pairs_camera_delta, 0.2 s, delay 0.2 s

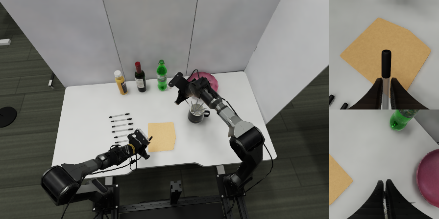R 78 -81 970, -27 4 96, 63 -75 20, 2. L -90 166 999, 48 -10 87, 65 71 -27, 8. Camera 1063, -2 -49 -87

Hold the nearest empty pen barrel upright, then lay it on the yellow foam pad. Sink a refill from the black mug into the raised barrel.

R: position x=-56 y=+15 z=-82 rotation rx=-1.2 ry=-29.8 rz=+0.6 grip=-2 | L: position x=+62 y=-70 z=+4 rotation rx=-3.3 ry=+27.0 rz=-26.0 grip=-8
